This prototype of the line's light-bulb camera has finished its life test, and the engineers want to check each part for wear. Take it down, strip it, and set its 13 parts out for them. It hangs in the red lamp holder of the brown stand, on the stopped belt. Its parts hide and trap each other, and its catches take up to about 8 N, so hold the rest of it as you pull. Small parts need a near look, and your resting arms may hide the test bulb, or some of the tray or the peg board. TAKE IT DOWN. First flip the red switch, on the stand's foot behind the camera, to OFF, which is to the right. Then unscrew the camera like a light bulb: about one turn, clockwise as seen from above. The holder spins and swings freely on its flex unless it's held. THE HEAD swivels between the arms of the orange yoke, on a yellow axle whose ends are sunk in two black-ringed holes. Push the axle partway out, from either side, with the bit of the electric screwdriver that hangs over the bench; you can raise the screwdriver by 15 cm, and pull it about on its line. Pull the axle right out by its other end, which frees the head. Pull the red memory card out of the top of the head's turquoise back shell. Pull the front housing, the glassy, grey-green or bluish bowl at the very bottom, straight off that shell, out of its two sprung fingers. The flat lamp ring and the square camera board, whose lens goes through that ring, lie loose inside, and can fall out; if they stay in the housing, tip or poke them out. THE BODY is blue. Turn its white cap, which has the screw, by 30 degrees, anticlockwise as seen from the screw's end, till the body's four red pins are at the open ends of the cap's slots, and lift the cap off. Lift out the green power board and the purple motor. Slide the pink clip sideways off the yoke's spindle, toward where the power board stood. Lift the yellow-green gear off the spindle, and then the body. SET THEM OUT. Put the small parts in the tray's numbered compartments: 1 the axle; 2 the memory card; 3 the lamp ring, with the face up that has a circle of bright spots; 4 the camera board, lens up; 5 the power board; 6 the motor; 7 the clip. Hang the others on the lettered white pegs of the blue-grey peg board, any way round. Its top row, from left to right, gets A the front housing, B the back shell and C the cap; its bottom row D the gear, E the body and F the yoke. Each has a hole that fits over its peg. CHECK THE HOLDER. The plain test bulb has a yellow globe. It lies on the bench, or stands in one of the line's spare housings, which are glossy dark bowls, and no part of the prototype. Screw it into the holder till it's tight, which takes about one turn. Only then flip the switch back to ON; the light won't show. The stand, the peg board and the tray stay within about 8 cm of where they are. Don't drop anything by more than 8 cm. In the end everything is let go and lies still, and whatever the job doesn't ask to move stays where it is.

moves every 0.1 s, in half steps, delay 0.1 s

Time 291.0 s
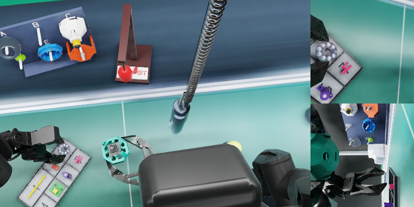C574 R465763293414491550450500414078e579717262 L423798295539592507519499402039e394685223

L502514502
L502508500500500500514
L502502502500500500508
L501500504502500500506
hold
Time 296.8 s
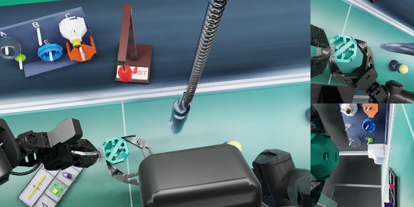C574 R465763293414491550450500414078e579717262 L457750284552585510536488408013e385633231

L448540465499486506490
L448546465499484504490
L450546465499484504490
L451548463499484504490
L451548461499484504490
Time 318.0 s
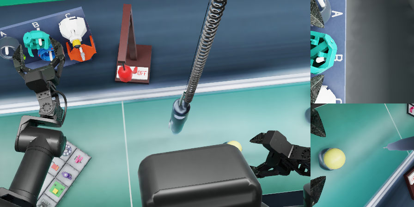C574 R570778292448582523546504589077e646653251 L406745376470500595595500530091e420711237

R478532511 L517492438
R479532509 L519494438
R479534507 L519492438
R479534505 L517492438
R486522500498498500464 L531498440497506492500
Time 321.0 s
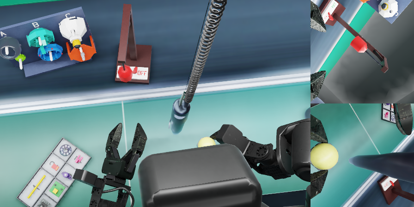C574 R538759293451582529551501586054e642663261 L485751310524500597572432483076e430708192

L560516458498512484500
L560516458498512484500
L560514458500510484500e537506483
L561514456498510484500e539504483
L559518456496510483500
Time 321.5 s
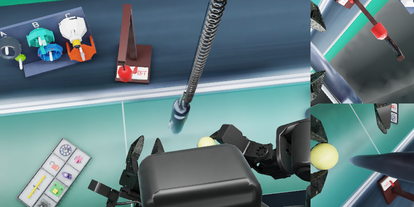C574 R538759293451582529551500586054e642663261 L501753301533495594558423475076e437710189

L559516456498512484500
L560514458498510484500
L560514460498510484500
L560512458500512484500
L556514463500512486500
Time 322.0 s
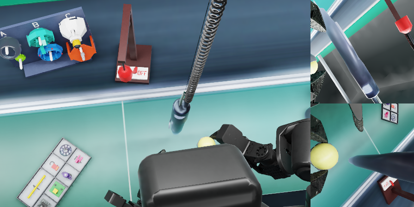C574 R538759293451582529551500586054e642663261 L516755290541489590543415470076e445711187

L536510477499508492500
L529508482499506494500
L529508482499508494500
L531506482499508494500
L522504485499506494500
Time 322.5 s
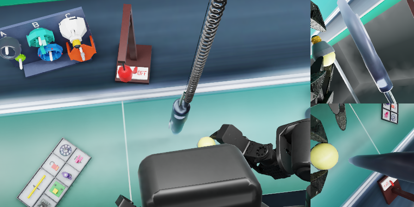C574 R538759293451582529551500586054e642663261 L525757284547485587533412467076e449712188

L518504486499504494500
L516506490
L515506492498504498500e498506512
L513502492501504496500e494506513
L512504490500504498500
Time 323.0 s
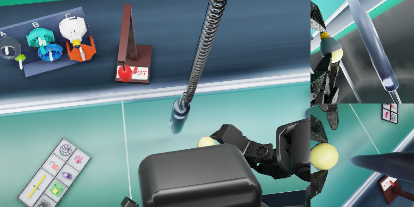C574 R538759293451582529551500586054e642663261 L529758281549483585528410466076e451713189

L514504490500504498500
L507502495477510460500
L502502498452516423500
L500492500450520412500
L500492500450518412500
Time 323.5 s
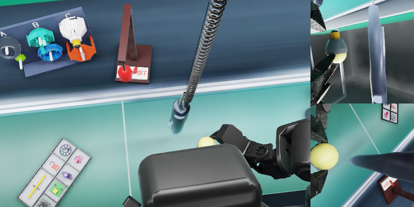C574 R538759293451582529551500586054e642663261 L531759280551484585489401488076e446713191

L497494504450518412500
L498496502450518412500
L495500505449518414500
L498502502449520414500e511518534
L502504500451520414500e527520536
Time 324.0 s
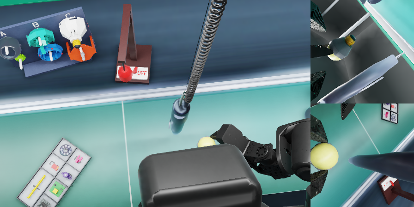C574 R538759293451582529551500586054e642663261 L531758280550483585425442532076e439715198

L498506502449516414500
L502506500470512453500
L507504495495506491500
hold
hold
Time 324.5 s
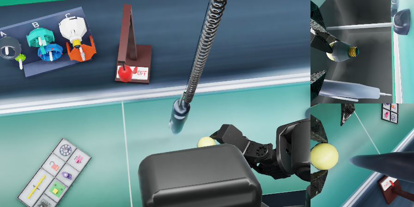C574 R538759293451582529551500586054e642663261 L531758280551483584414500552076e445718205

hold
hold
L511504520504498501500
L523508540508498501500
L526500546506498501500
L520496541
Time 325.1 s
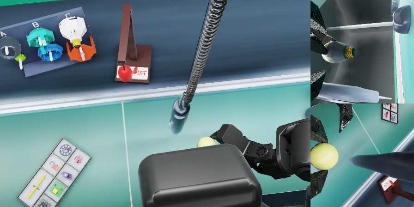C574 R538759293451582529551500586054e642663261 L534759284550480584414499551076e449720209

L511496522
L511494520
L513496522
L513492524
L506496513
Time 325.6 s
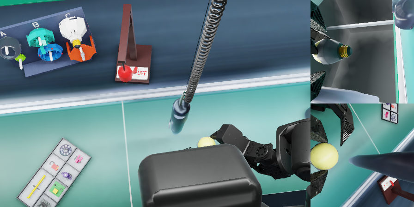C574 R538759293451582529551500586054e642663261 L538758291550480584414498551076e452721212

L507498511e502502516
L507498511e502502516
L508496513
L507498511
L509496511
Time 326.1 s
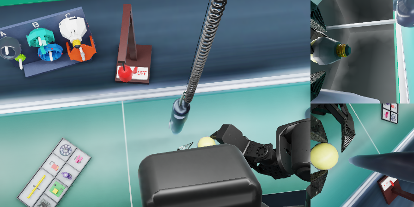C574 R538759293451582529551500586054e642663261 L539757294550480584414498550076e452722215

L507496509
L505498507502500498465
L502500502502500500465
L500502502500500500472
L500500500500500500488
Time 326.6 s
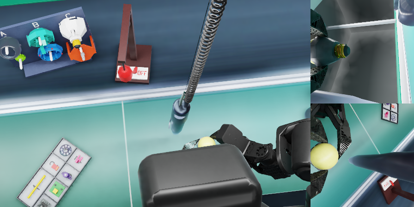C574 R538759293451582529551500586054e642663261 L540756296550479584414498550054e453722216

L500502498500500500488
L500502500500500500488
hold
hold
hold
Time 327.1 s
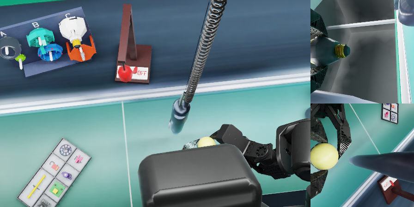C574 R538759293451582529551500586054e642663261 L540757296550479584414498550054e454722216

hold
R500500500500502500525
R500500500500502500525
R500500498500500500521
R500500498500500500510
hold
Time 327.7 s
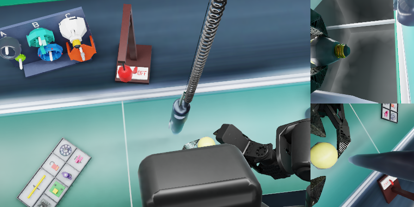C574 R538759294451582530552500585076e642663261 L540757296550479584414498550054e454722216

hold
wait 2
R516476490
R529450482
R539440483
R540438485
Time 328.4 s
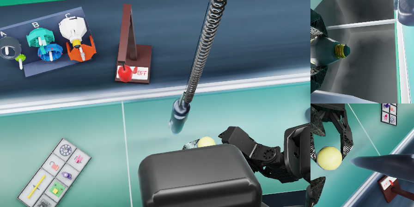C574 R541753290450582529552501586078e644656257 L540757296550479584414498550054e453722216

R524450519501490504500 L500498500515494526490
R502460555503482510500 L500498500529488551490
R502470569507486509500 L492498501524488542490
R489484567507486511492 L494498499521488537490
R476496569504484513492 L498500498524488542490
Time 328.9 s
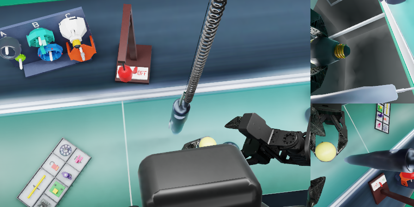C574 R543743296442578523541504591078e646646251 L541757296550479584416464542054e449721212

R469498574502482512493 L496498499526488544490
R479498552503488506500 L496500499516492527490
R473498551505490509493 L496500499516492527490
R462500553502484512493 L500502500522490542490
R460500567502482512494 L496498499526488544490
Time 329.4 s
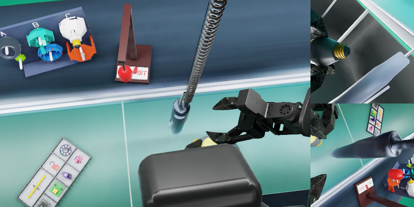C574 R537743309432572515528507596069e644654259 L541757296551479584432430524054e448720208

R471498546503488508500 L499500496515492526490
R467498546503488508495 L499502496515492526490
R457500550502484512500 L503500496523490540490e505500495
R451500564504482515500 L502500498526488544490e509500495
R468500542503488508500 L505498497516494527490
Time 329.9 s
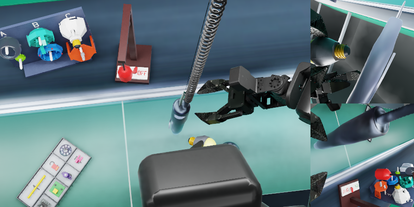C574 R529743320425565507515508599062e639662269 L540757296550480584456410504054e448719205

R462498541503490510500 L502502498515492526490
R449498545502484514500 L503504496522490542490
R442500552502482514500 L503502496526488546490
R461498535503488508500 L501502496515492526490
R457496532503488508500 L503504494515494526490
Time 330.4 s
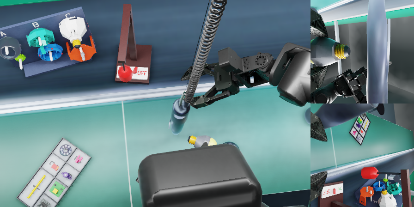C574 R517744331417556495499507600061e628673280 L540756296550479584492402480054e452719204

R446496537502482512500 L501504496522490542490
R433496545502482516500e425550544 L500504498526488546490
R455498532503490510500e450536527 L502502498516494527490
R452500524501490510500 L502504498516494527490
R442500524500484512500 L500500500524490542490
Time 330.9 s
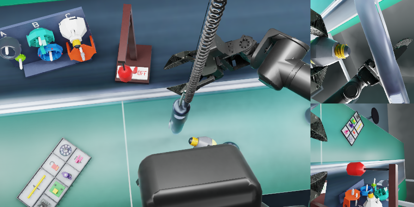C574 R506744339413548485486505599061e615681289 L540757296550479584523410464054e456720204

R427496532502482514500 L502502500526488546490
R448494523503488510500 L500502500516492527490
R448494523501490508500 L477506495508502515490e468504516
R442494528500484512500 L453508489508508517490e430500512
R425492530502482514500 L441508486509512519490
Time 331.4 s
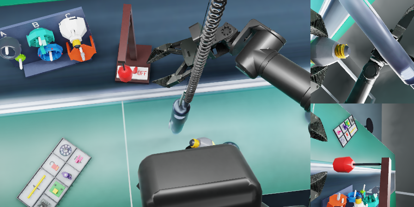C574 R493744344412539473472502596061e597687296 L538757295553480583548426452054e456720207

R445496521501490508500 L467502491507508511490
R472494510 L458504496507508511490
R495496507 L444506496508510513490
R499496504 L426512498510512518490
R498496502 L430510508510512518490
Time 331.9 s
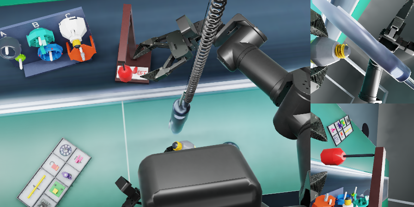C574 R485743347412535467465501594061e580689300 L525760292563483576552436443054e439718209

R498496502 L429512518509512519490
R499496504 L432512521509512519490
R500496502 L437512532511510520490e455482518
L440512540509510519490e463484521
L441512544509508519490
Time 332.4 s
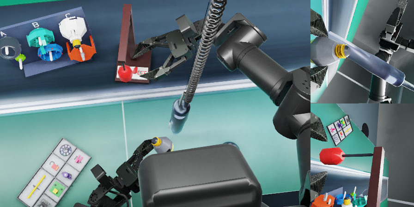C574 R484743348412534467465500594061e580689300 L509764297573489567554450433054e425713214

L446512551509510521490
L454514556509510521490
L451512560509508519490
L459514561509508519490
L463514565509510521490
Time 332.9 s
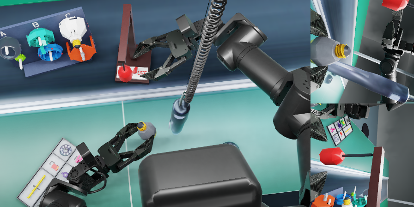C574 R485743348412535467465500594061e580689300 L497768309580499560556465425054e417710223

L462510569509508521490
L464508572509508519490
L468510570509510519490
L472508573509508519490
L473504575509508519490e516502547
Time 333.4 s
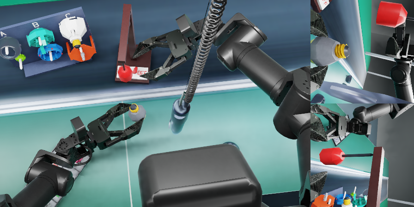C574 R485743348412535467465500594061e580689300 L489773325585511552553480418054e417709234

L475502575512510518490e523504552
L473498575512506516490
L481498550507504511490
L487490539507506507490
L489488535509510505490
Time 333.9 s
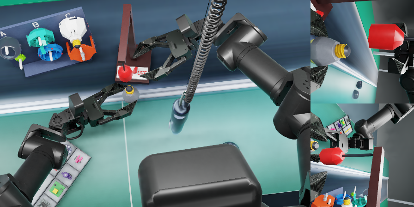C574 R485743348412535467465500594061e580689300 L484774339586519547549493413054e421708246

L489482539511508506490
L489486535509506505490
L492488525506506503490
L495490522506504503490
L496492514
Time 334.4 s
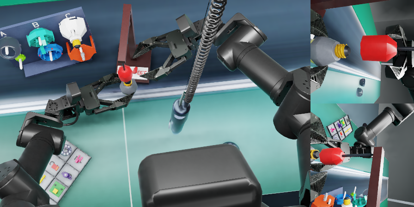C574 R485743348412535467465500594061e580689300 L482772345589520541542500409054e425708254

L497490508
L497486504
L498484502
L498486498
L501492496
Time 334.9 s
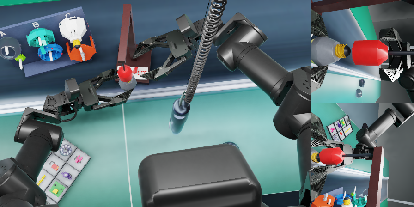C574 R485743348412535467465500594061e580689300 L481768347589520541541502409054e424707255

hold
hold
hold
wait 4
R485508494 L500498500503494496490
R469516488502498502500 L500494498505490491490
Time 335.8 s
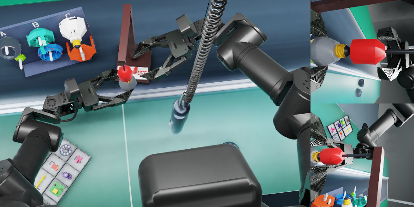C574 R484743348412535468466500594061e580689300 L481768347589519542542502409054e422707254

R462518481 L501496496503494492490
R466518481
R482510487
R483508490
R483510490
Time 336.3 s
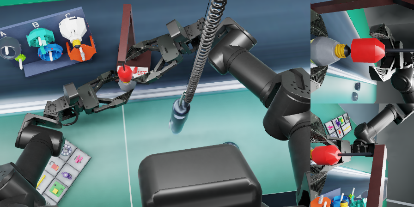C574 R478745346412534467465499594061e574690299 L481767346588515545546502411054e423708252

R482510487
R486510488
R491508491498500500466 L502494498500512500490
R497506494498500500466 L503488496500524500490
R499504496500500500474 L499482508502522500490
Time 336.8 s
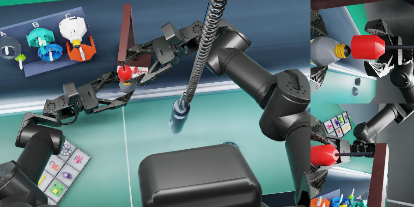C574 R475747345412534467465499594048e572691299 L482767344591515539539501408054e425708254

R499504496500500500487 L496488512502510502490
R499504496500500500487 L496496512
R499504496500498500487 L498500502
R501504496
R501504496
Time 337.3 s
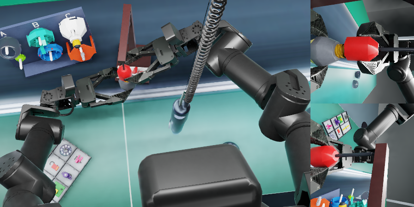C574 R475747344412534467465499594041e572691299 L482765346593515532532502405054e429707260

R501502496 L498504500
R501502496
hold
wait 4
L500496500
L500494500
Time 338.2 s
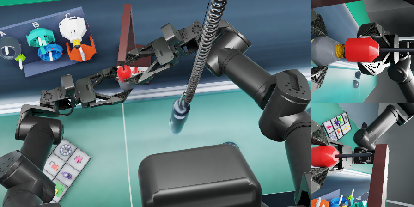C574 R475747344412534467465499594041e572691299 L482765346593516532532502405054e428707260

L498494500
L496498497
L498498498
L498496498
L498494498
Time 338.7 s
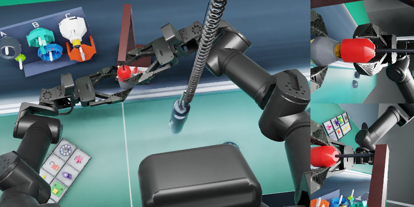C574 R475747344412534467464499593041e572691299 L482763346593516532532502405054e426706259

L500494498
L500500500
hold
hold
L498496502
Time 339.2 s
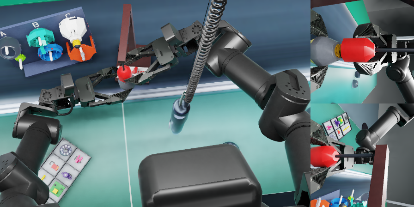C574 R475747344412534467464499593041e572691299 L482763346593516532532502405054e425706258

L498496502
L498496502
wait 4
R500502502500508500490 L500500502500484500490
R500502502500516500490 L499500504500468500490
R502502498498516500490 L501500494498466500490
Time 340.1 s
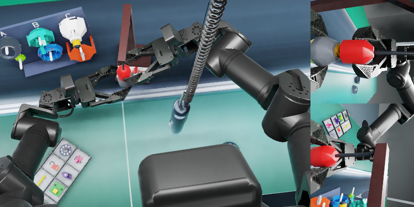C574 R474747345411534469467498594041e574691299 L481763347591516538538503407054e423706256

R505502497498516500490 L503498492498466500490
R505502497498516500490 L503498494500466500490
R505502497496516499490 L503500492500466498490
R503502496498516502490 L501500494500464498490
R502500498498516502490 L501500494500464500490
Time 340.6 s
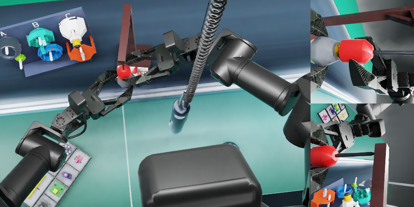C574 R474747345407534485483499599041e587693295 L480763349570516569570503428054e412705239

R503502496498516500490 L501500494498466500490
R502502498498516500490 L501500496498466498490
R502500498498516500490 L501500496500466500490e520520460
R502500498498516500490 L503500496500464500490e527524463
R502500498498516502490 L501498496500464498490
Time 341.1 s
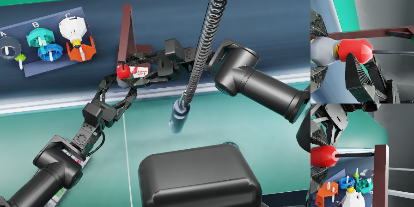C574 R474747346406534499498499600041e595694292 L478762349543516589590503456054e414707230

R502500498498516502490 L503498496500466498490
R502500500498518500490 L503498496500464498490
R502500500498518500490 L503498496500464498490
R502500498498516502490 L502498498500466498490
R502500500498516502490 L502498498500464500490
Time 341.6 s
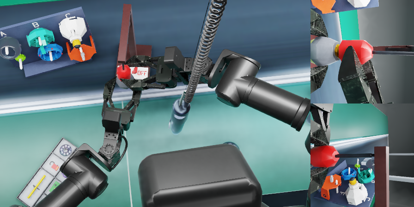C574 R474747346407534513513499599040e600695288 L477762349510516598599502490054e423713226

R502500500498516500490 L502498498500464500490
R504500501498516500490 L502498498500464498490
R502500500498518502490 L502498498500464500490e579526497
R502500502498518502490 L500498498500464500490e580522503
R502500502498516500490 L500500498502464498490
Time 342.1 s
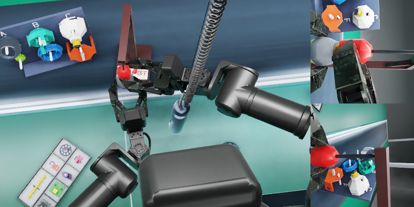C574 R474747346410534527528499596040e602697285 L475762349476516596597503524054e439720225

R504500503500516500490 L502498500502464500490
R502500502500510500490 L504498501500480500490
L506498503
hold
hold
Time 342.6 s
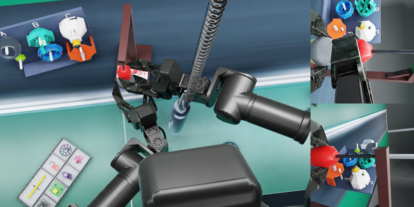C574 R475747347412534534536499593040e603698283 L475762348458516589590502543054e452722228

R502500500498502500519
R502500500498502500519
R500498502500500502516
R501496504500500502507
R501498504
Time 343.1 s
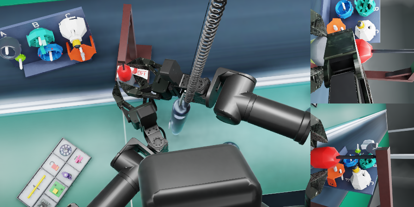C574 R475747346412534534536500593057e603698283 L475762348458516589591502542054e451722228

hold
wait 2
R500500500500494500500 L502500500500516500490
R498500498500486500500 L504500503500530500490
R500498502502484500500 L496500497500534502490
R499496504502484500500 L501500496500536500490
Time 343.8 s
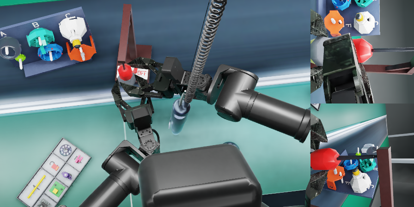C574 R475747346410534528530501595058e603698284 L476762349472516595596502528054e444721226

R499498504502484498500 L501500496500536500490
R497496504502484498500 L499500496500534500490
R498496502500484500500 L499500496500534500490
R498498502502484500500 L498500498500534500490
R497500504502484500500 L498500498500534500490
